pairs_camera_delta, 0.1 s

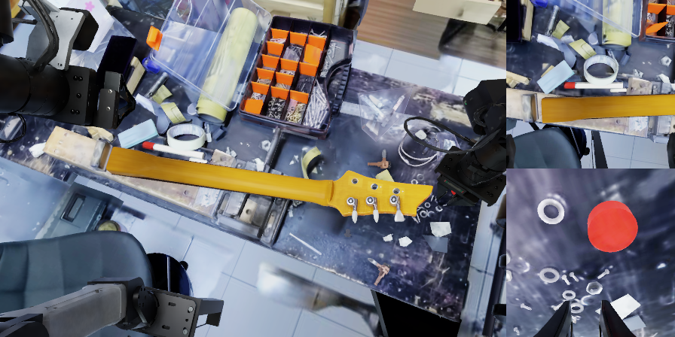R 366 53 674, -3 51 86, 75 58 -31, 20. L -220 -99 498, 20 -10 98, 97 18 -18, 98. Camera 721, -10 -35 -93

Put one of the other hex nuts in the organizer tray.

R: position x=+1 y=+5 z=-5 rotation rx=+0.0 ry=-1.4 rz=+0.6 grip=+1
